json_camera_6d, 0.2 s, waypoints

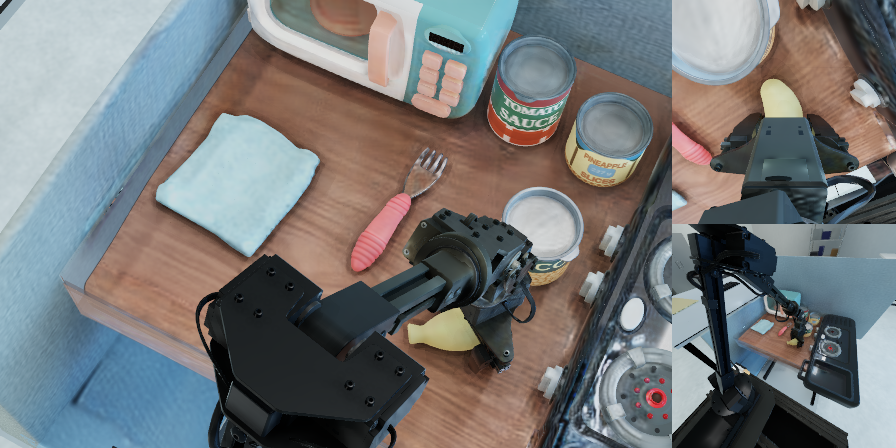R 107 86 923, -1 42 91, 45 81 -38, 47. Camera 887, 0 -42 -91
{"arm": {"position": [0.107, 0.086, 0.923], "rotation": [0.895, -0.402, 0.192, 0.446, 0.812, -0.376], "gripper": 0.047}}

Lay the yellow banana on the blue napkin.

{"arm": {"position": [0.108, 0.085, 0.923], "rotation": [0.894, -0.403, 0.194, 0.447, 0.814, -0.371], "gripper": 0.025}}
